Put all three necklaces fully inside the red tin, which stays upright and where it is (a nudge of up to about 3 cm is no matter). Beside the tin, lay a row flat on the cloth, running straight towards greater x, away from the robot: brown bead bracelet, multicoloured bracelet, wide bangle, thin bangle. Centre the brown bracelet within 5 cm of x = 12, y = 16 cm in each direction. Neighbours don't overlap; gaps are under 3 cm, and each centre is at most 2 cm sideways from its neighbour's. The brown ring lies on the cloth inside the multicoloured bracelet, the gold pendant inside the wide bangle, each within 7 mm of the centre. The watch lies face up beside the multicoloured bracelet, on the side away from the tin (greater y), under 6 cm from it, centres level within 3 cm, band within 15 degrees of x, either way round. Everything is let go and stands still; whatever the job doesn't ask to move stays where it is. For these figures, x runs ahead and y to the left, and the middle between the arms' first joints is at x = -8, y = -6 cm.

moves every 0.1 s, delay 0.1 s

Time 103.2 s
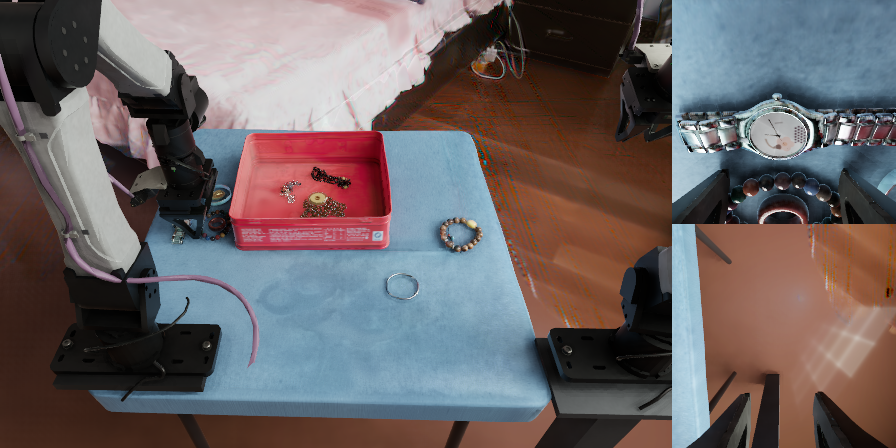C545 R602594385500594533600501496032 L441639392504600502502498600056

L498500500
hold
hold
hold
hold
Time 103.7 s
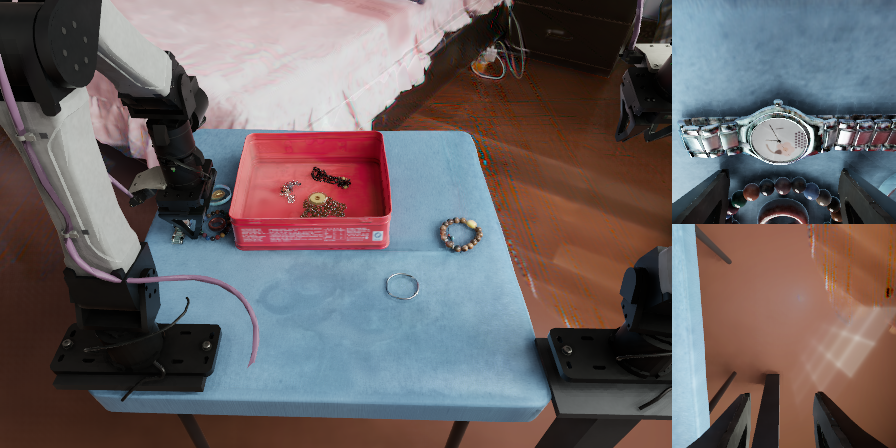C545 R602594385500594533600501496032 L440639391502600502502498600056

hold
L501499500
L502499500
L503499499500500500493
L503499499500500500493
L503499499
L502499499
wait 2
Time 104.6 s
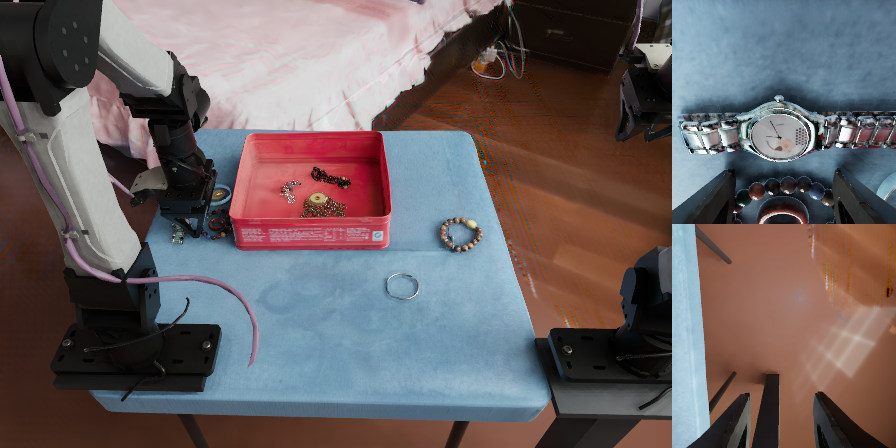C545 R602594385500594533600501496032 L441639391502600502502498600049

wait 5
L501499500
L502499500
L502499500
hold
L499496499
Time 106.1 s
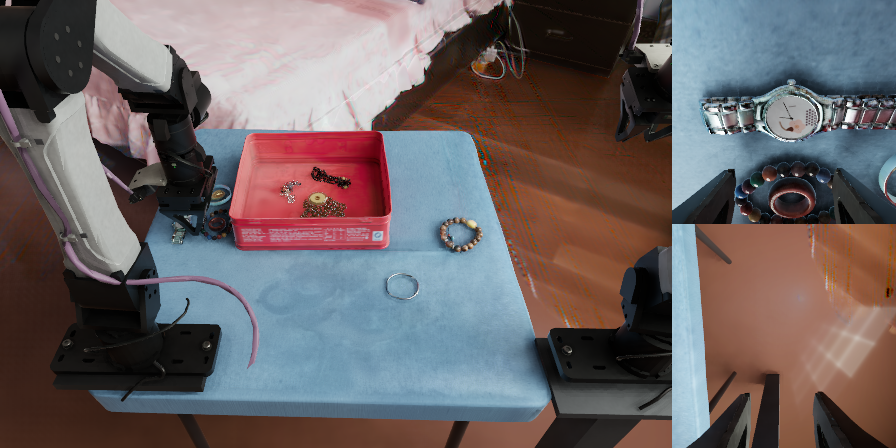C545 R602594385500594533600501496032 L441634390502600502502498600049

L513444496500516503506
L526439487499531506506
L547455473498546508511
L557471466498552510507
L561488463500554511511
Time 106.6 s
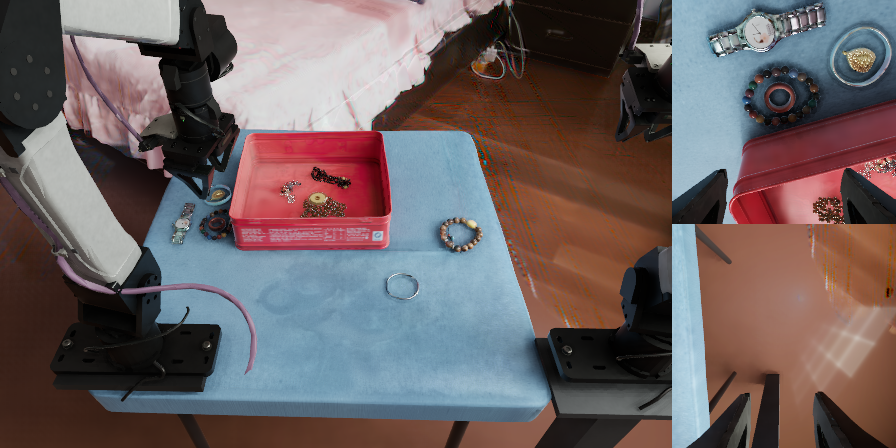C545 R602594385500594533600501496032 L460614385498600506548496588062

L562495468503554511508
L564496474507554508511
L567496477509553506507
L571496481510553504500
L575497484511554502500
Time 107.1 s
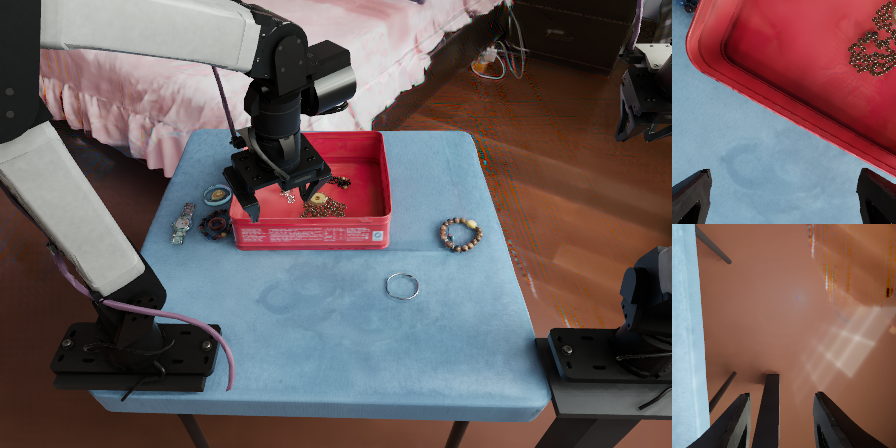C545 R602594385500594533600501496032 L487613369496599515595499531074

L578498484512555500500
L580498484513556498500
L580509484513556496500
L579519485512556495500
L561533492509540495500
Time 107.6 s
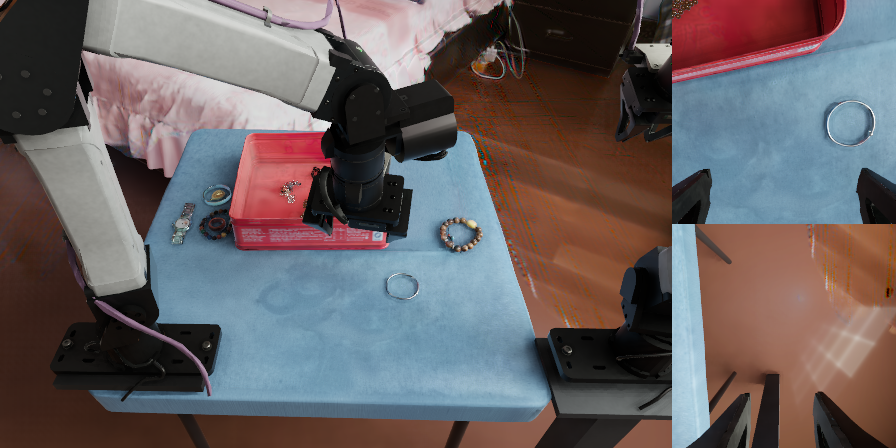C545 R602594385500594533600501496032 L514618357511597524592499462074

L546542498507524495500
L528538504505511496500
L519530506504506496500
L517515506503503495500
L515506505503502495500
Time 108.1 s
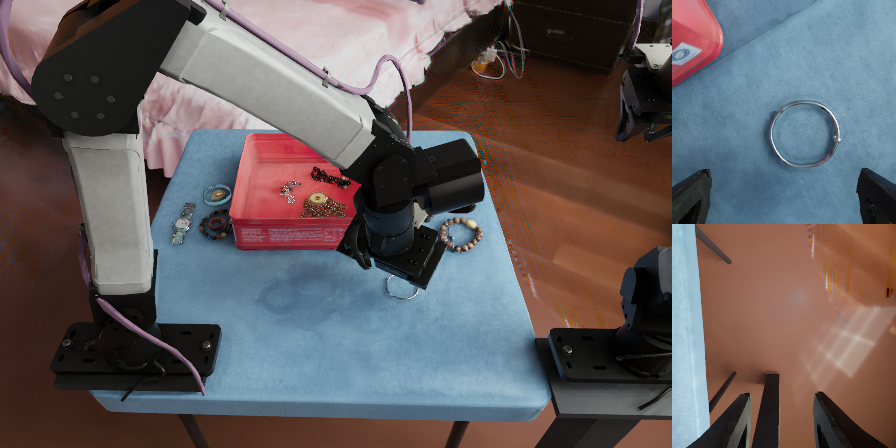C545 R602594385500594533600501496032 L520630357514596525586500450074

L513503505502502496500
L509503504502502498500
L507504503
L506504503
L505504503
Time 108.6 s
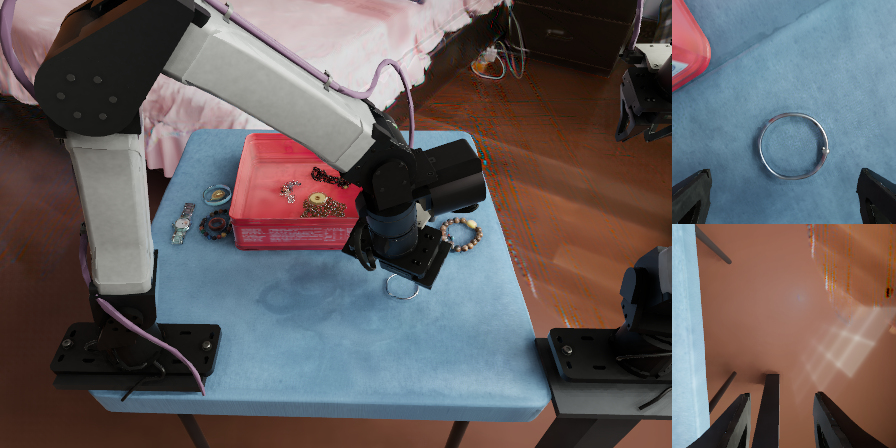C545 R602594385500594533600501496032 L522630357517595526586499449074

L504502502
L503500501
hold
hold
hold
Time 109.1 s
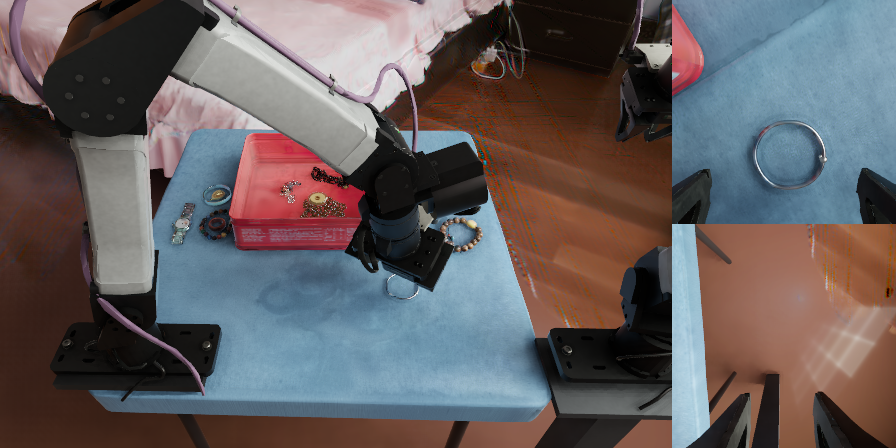C545 R602594385500594533600501496032 L523630358517595527585499448074

L502507500
L502515500
L502520500
L500521500
L499516500
L500512500
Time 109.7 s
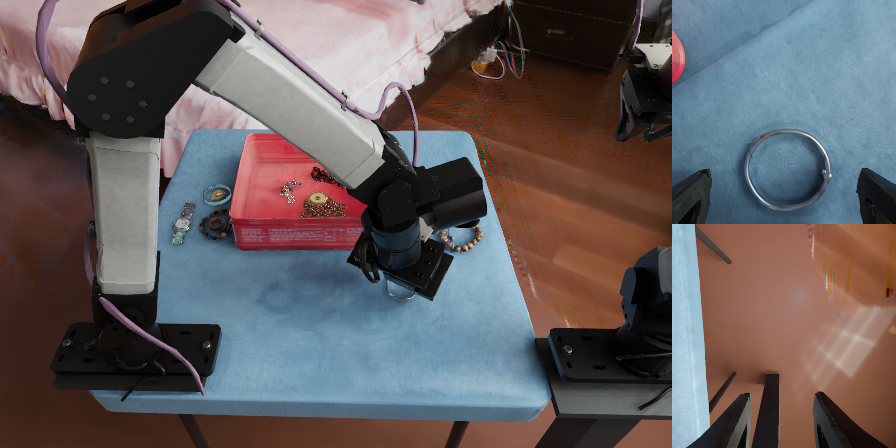C545 R602594385500594533600501496032 L523637358517595527585499448074

L500509500
L499509500
L498507499
L497505499
L497503499
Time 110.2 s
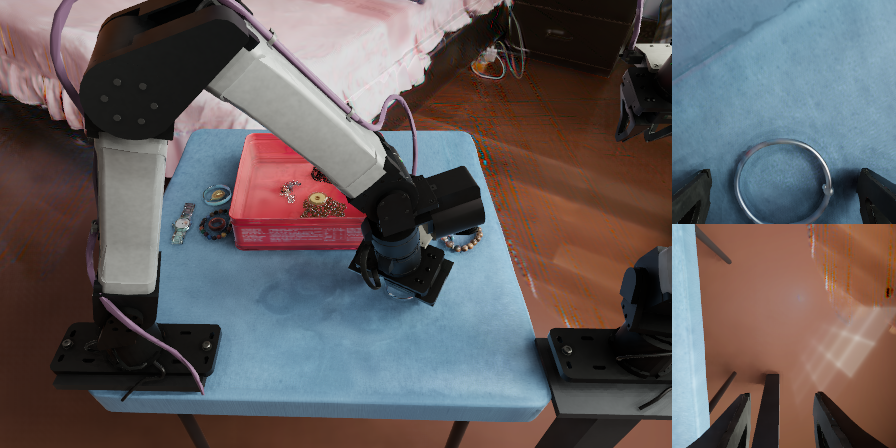C545 R602594385500594533600501496032 L524639358519595527585498448074

L496503499
L496503499
L496504499
L496503499499500501463
L496503499499500501463
L496503498499500501480
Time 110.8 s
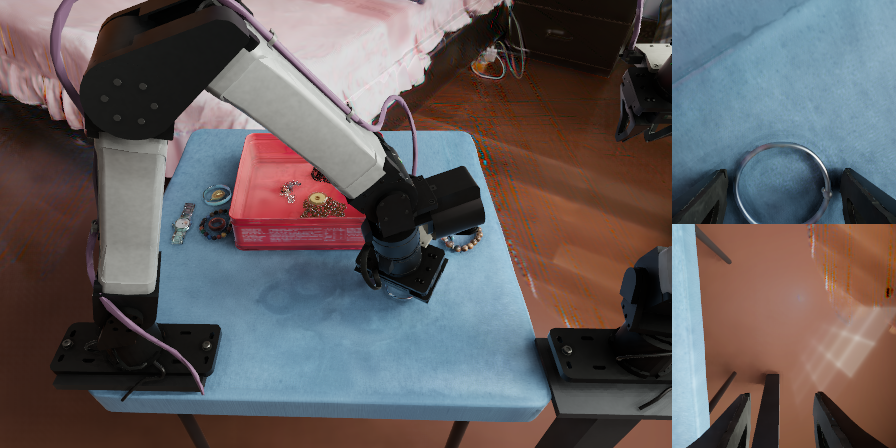C545 R602594385500594533600501496032 L524639358519594528585498448050

L495503498499500501489
L495503498499500502489
L495503498498500502489
L496497497
L496490498
L497483497
L497476497
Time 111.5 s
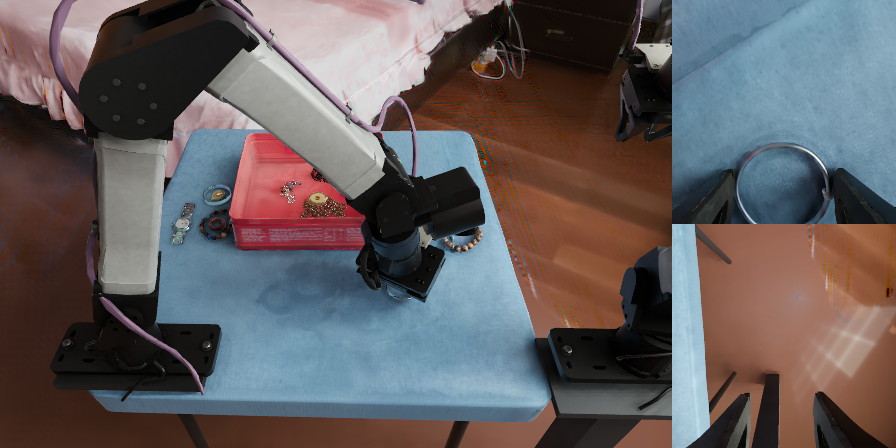C545 R602594385500594533600501496032 L523639358518594528585499448050

L500458498
L506440500499500497490
L498425510500501495490
L484420519500502496490
L457443536499503499490
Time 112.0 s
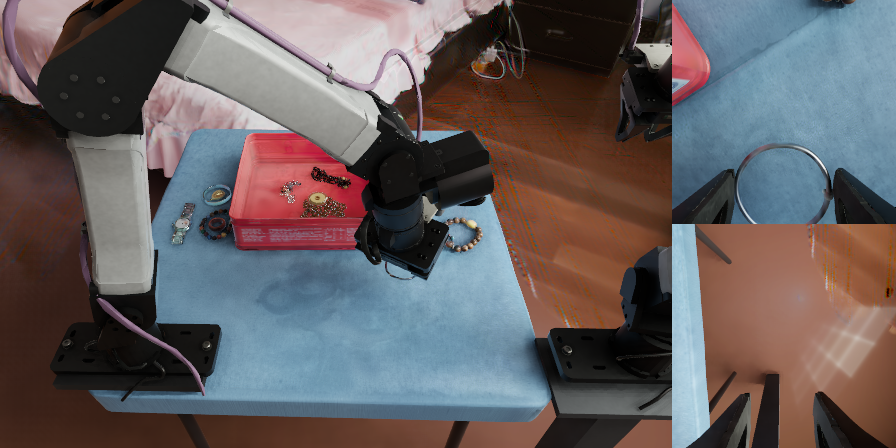C545 R602594385500594533600501496032 L520618362519594528585498448050

L440467548499505501490
L432487552499507502490
L432496550498510502490
L439494550499512499490
L444490552501514496490
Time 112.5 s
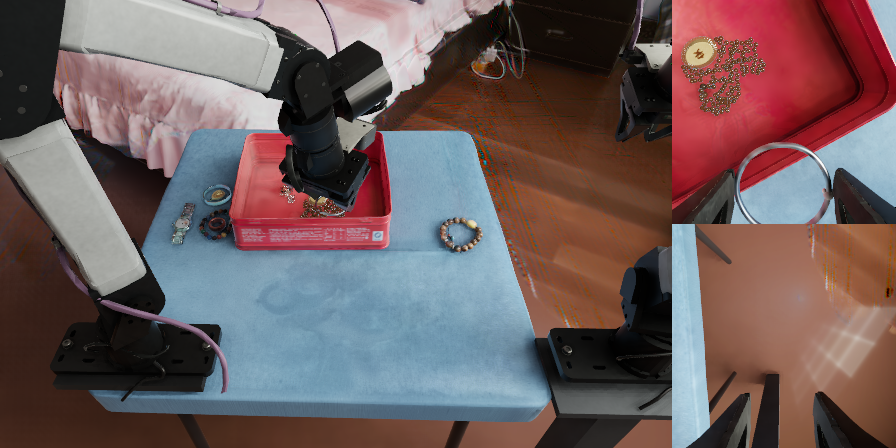C545 R602594385500594533600501496032 L489616385513596525587501450050

L447488553502515495490
L449488554503516495490
L450488556503516495490
L451487560504516495490
L451486563505516495490
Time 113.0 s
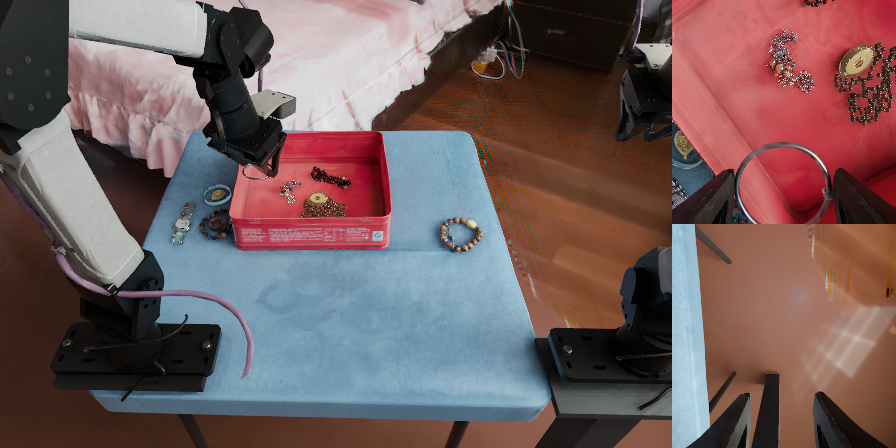C545 R602594385500594533600501496032 L461616407515596522584499446050

L449485562505516495490
L456500554505515496490
L462515546504514496490
L482527528504512496490
L497529519505509496490
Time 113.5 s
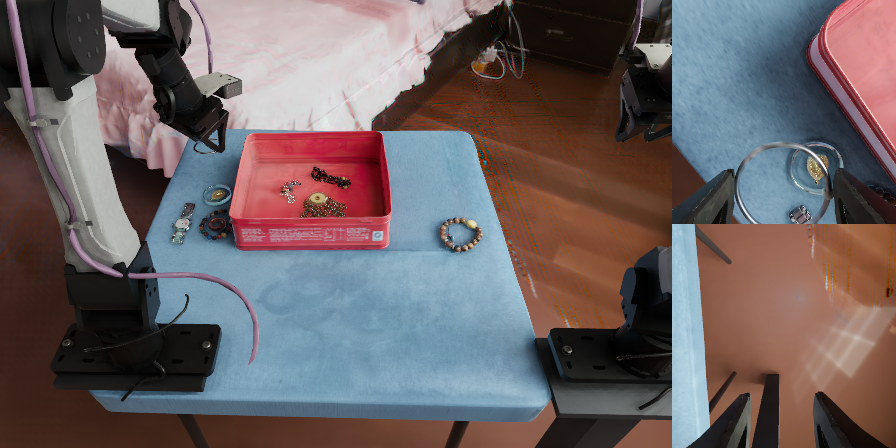C545 R602594385500594533600501496032 L441625423518597518578497438050

L506518515507506496490
L507513513507504496490
L506504513506503496490
L506498512506502496490
L506494510505502496490
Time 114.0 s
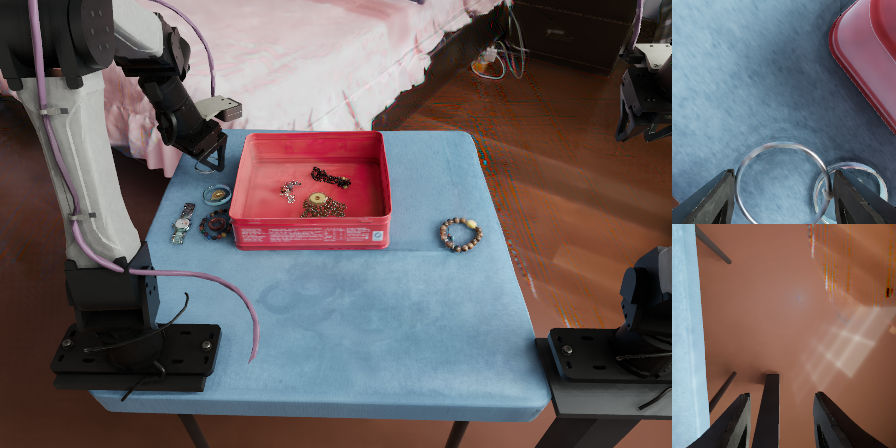C545 R602594385500594533600501496032 L441632424518596520576499435050

L506493508504501496490
L506493507503501496490
L506494506503501496490
L505494506503501496490
L503494505503501497490
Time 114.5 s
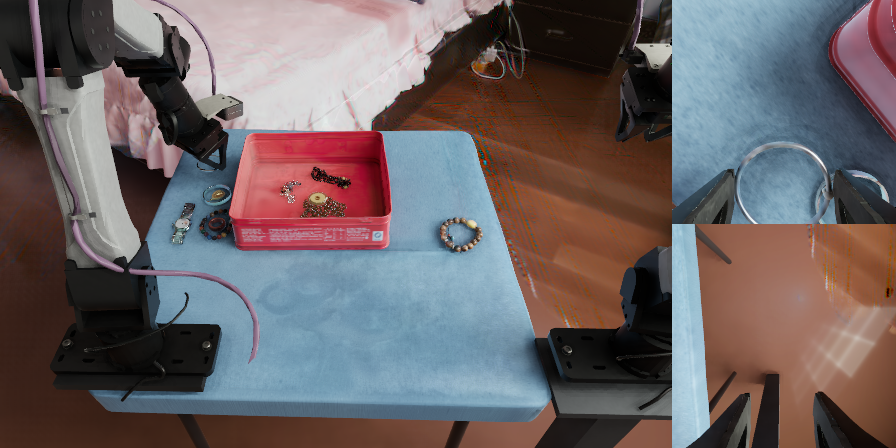C545 R602594385500594533600501496032 L443631425521595521575498434050

L502495504
L501496503
L500496502
L499497502
L499497502
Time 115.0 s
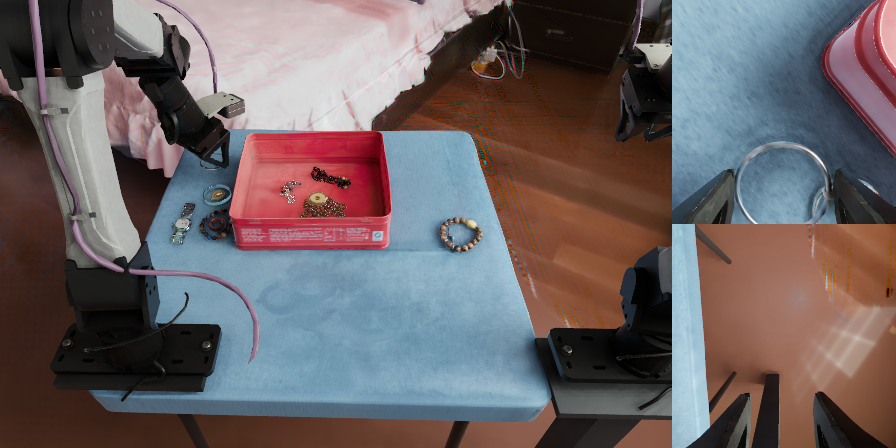C545 R602594385500594533600501496032 L443630426523595522575498433050

L499497502
L499497502
L499497502
L499497502
L499497501
L499497501
L499498501
L499498501
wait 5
L502503501
L504507502
L505511503
L505515503
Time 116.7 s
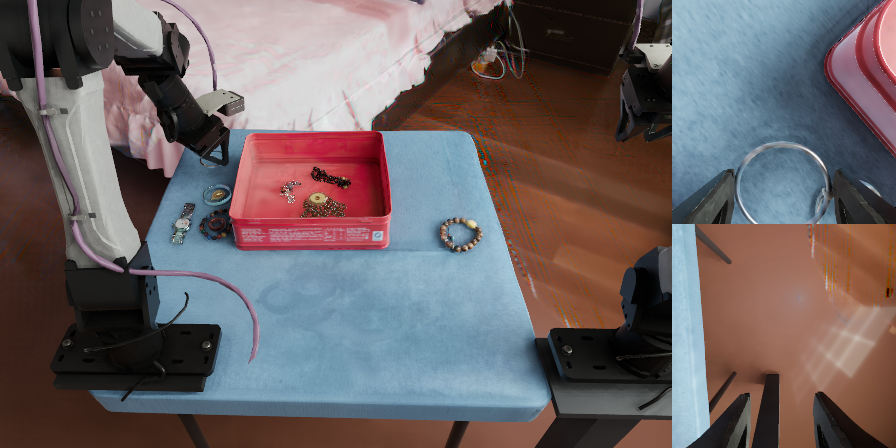C545 R602594385500594533600501496032 L443630427523594525575499433050

L505520501
L505524498497499501490
L505528495496499501490
L504531493495499501490
L502528491494499500490
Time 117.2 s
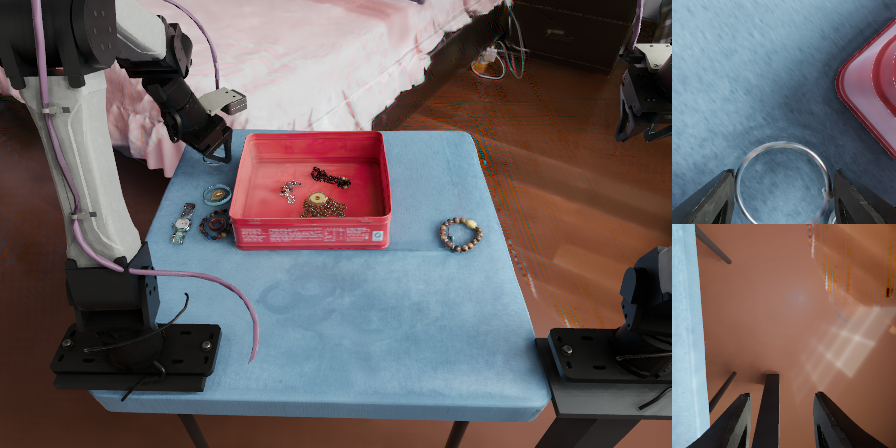C545 R602594385500594533600501496032 L444632429523594527574501433050

L502524491494499500490
L502520491495499500490
L502518491495499500490
L502518490495499500490
L502518489494499500490
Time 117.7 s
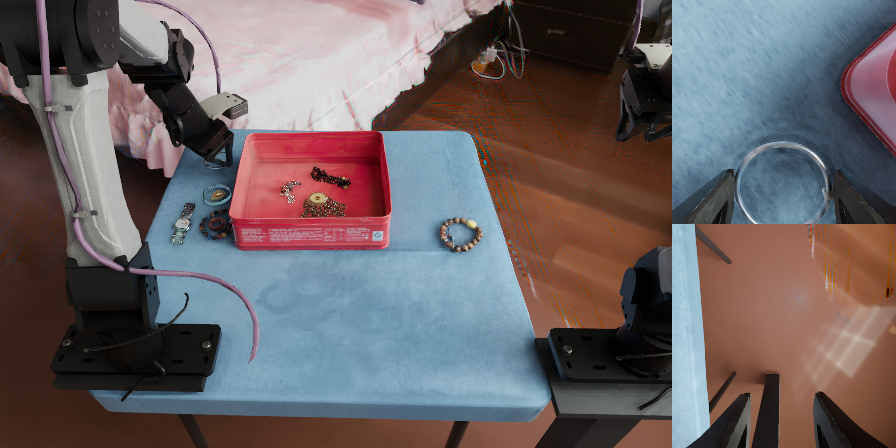C545 R602594385500594533600501496032 L444634429523594527574501433050

L502516490495499500490
L502511494497499501490
L501504497
hold
hold
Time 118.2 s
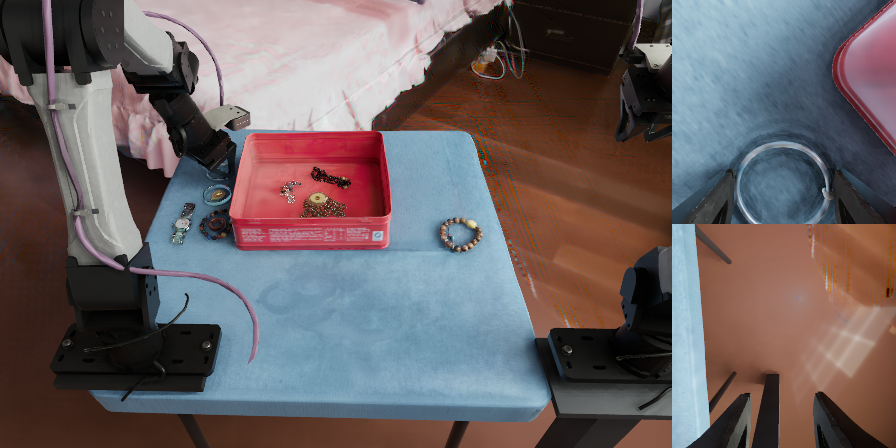C545 R602594385500594533600501496032 L445638427522595523575498434050

hold
hold
hold
L500499500500500500514
L500499500500500500512
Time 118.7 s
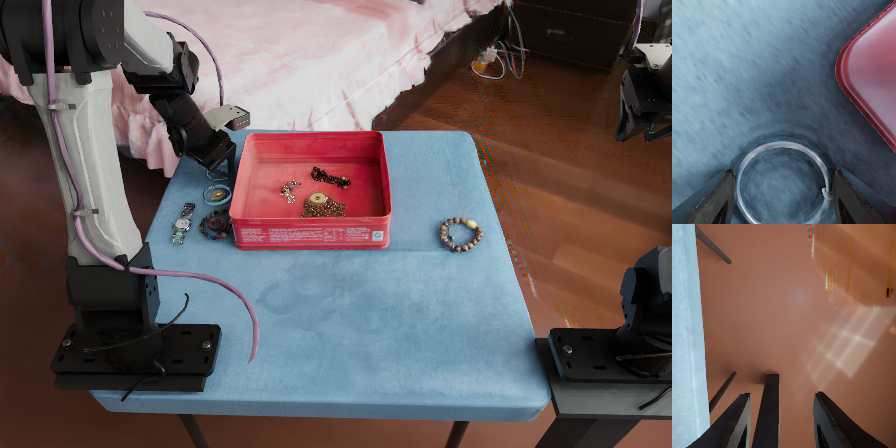C545 R602594385500594533600501496032 L445638427522595523575499434052

L500499500500500500509
hold
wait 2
L500496500
L500494500
L500487500
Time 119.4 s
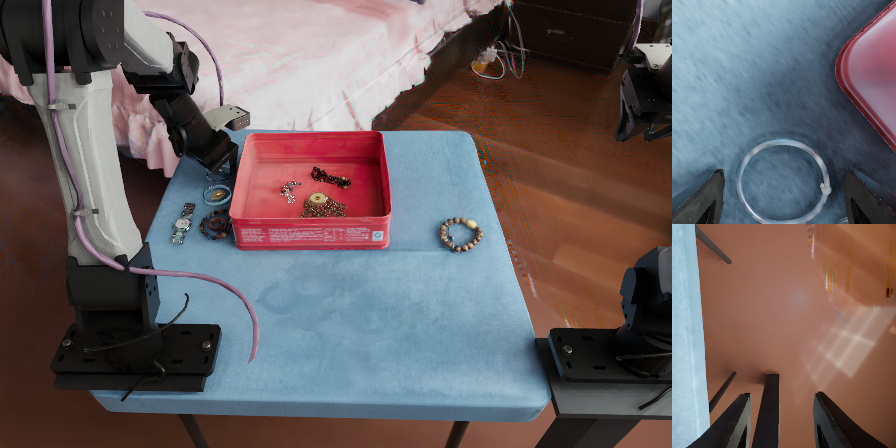C545 R602594385500594533600501496032 L445638426522595522575498434061

L500480501
L500464503
L500450506
L501440506503500500500
L502439502
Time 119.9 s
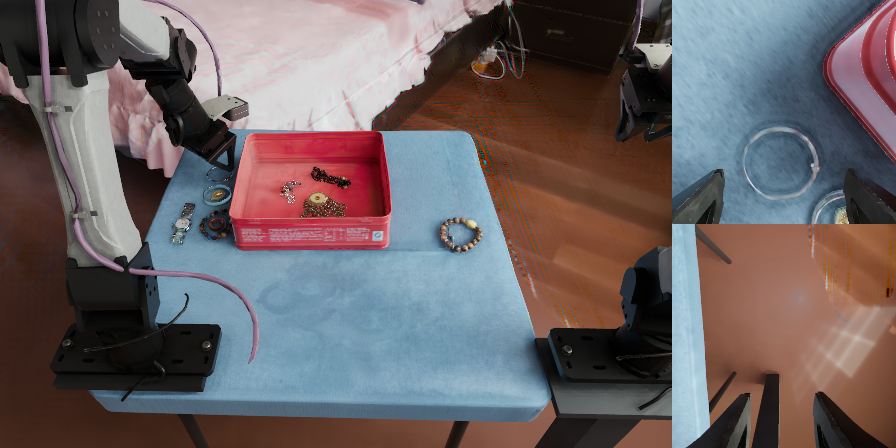C545 R602594385500594533600501496032 L445628427522595523575499434061

L513450493
L523460485
L535474479498499499508
L540483479499498499508
L541489480500496500508
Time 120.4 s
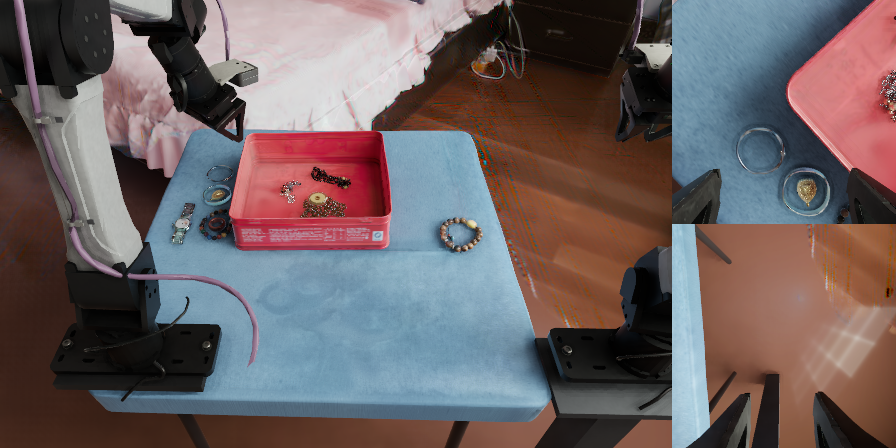C545 R602594385500594533600501496032 L457614423523595522574498433069

L540494479499496500500
L539495482500495500506
L538494485502494500500
L539493486503494500506
L540493486503494499500
